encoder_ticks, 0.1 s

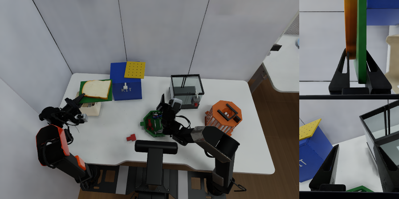R joints 54 110 -48 -55 -54 25, 363 -63 185, 100 0 -6, -2 -94 -34, 55. L joints 31 90 -18 -76 -62 86, 327 355 205, 87 -50 0, 0 -1 -100, 18. Camera -150 5 933, 55 3 -84, 6 -100 0
2661,3296,1497,1423,1432,2332,55,2396,3075,1843,1187,1339,3032,18

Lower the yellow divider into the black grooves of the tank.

2664,3295,1492,1434,1432,2620,34,2396,3075,1843,1187,1339,3032,0
